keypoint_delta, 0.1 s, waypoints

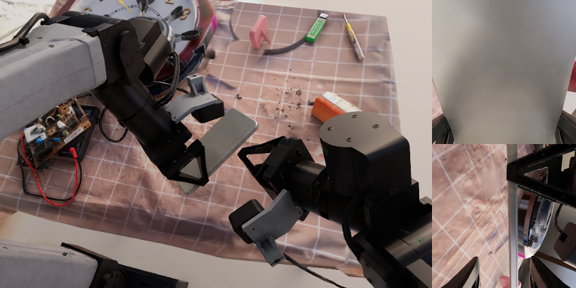R 6 422 162, -66 54 52, -44 -84 32, 40. L -96 457 178, 39 87 -29, 53 -47 -71, 79. Camera 549, -11 90 42, 99 12 0

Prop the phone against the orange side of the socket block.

R497496501499500499495492499 L505491501488514531534478474
